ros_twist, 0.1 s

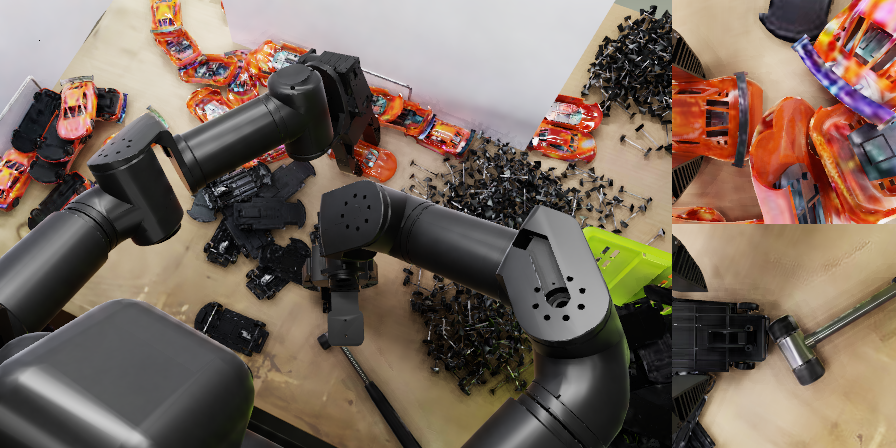R 352 -41 34, 6 1 -100, -47 88 -2, 67. L 590 22 11, -1 -31 -95, 100 -2 0, 59. Camera 107 -149 1014, 32 15 -94, 43 -90 0

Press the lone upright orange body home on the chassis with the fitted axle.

right_twist: {linear: {x: 0.008, y: 0.001, z: 0.005}, angular: {x: 0.04, y: -0.32, z: -0.10}}
right_gripper: {position: 0.068}
left_twist: {linear: {x: 0.000, y: 0.000, z: 0.000}, angular: {x: 0.00, y: 0.00, z: 0.00}}
left_gripper: {position: 0.038}
